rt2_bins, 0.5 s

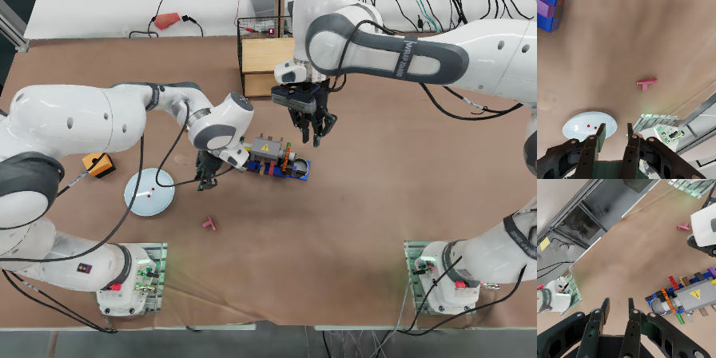R 306 -70 336, -50 -3 -86, 55 75 -35, 29. L 250 276 149, -33 49 -81, -92 -35 17, 33. Camera -57 34 1055, 33 2 -94, -1 -100 -2

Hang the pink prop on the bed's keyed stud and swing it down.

0 128 128 128 128 128 128 165 95 141 108 147 119 57 154
